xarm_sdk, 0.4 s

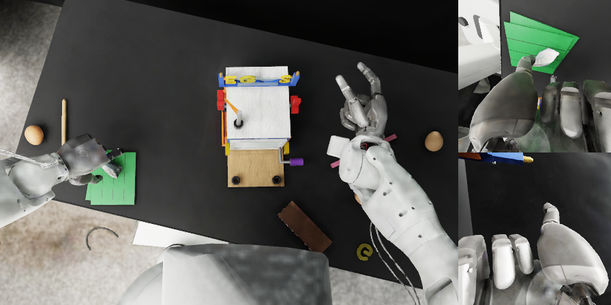R 597 -138 188, 61 79 3, -63 47 62, 93, tips -62 -44 199, -62 -158 197, -24 -78 96, -5 -82 91, 16 -87 80. L 280 380 59, 2 2 -100, 93 -36 1, 60, tips -51 61 200, -51 133 200, -25 77 99, -5 79 94, 14 83 85. Camera 245 48 1012, 15 4 -99, 24 -97 0
right.set_servo_cartesian([596.9, -138.2, 187.8, 87.1, 51.9, 139.8])
right.set_gripper_position(850)
right.move_thumb(-61.6, -44.3, 198.5)
right.move_index(-62.2, -157.8, 197.0)
right.move_middle(-24.3, -77.7, 96.4)
right.move_ring(-4.6, -81.7, 91.3)
right.move_little(16.1, -87.3, 80.4)
left.set_servo_cartesian([280.1, 380.4, 59.0, 179.6, -1.6, 68.7])
left.set_gripper_position(547)
left.move_thumb(-51.4, 61.4, 199.8)
left.move_index(-51.4, 133.5, 200.0)
left.move_middle(-25.4, 76.8, 99.3)
left.move_ring(-5.3, 79.3, 94.0)
left.move_little(13.6, 82.9, 84.6)

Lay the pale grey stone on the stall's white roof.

left.set_servo_cartesian([280.4, 381.3, 53.7, 179.9, -1.4, 68.1])
left.set_gripper_position(558)
